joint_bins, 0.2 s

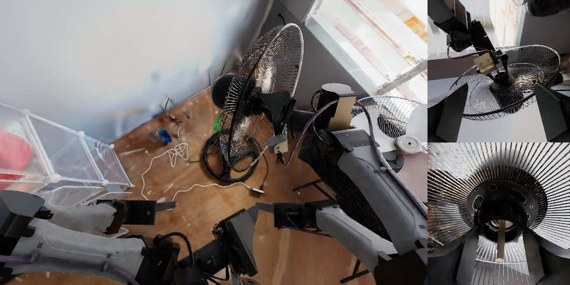R joints 8 71 42 -12 -53 -117, 321 -146 195, 34 86 -39, 25 32 92, 56. L joints -109 80 44 20 -47 76, 18 -82 241, 47 -86 -18, -12 14 -98, 87. Camera 57 -9 726, 27 2 -96, 2 -100 -2

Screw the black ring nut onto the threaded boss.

129 128 129 128 129 129 44 128 128 128 128 128 128 255
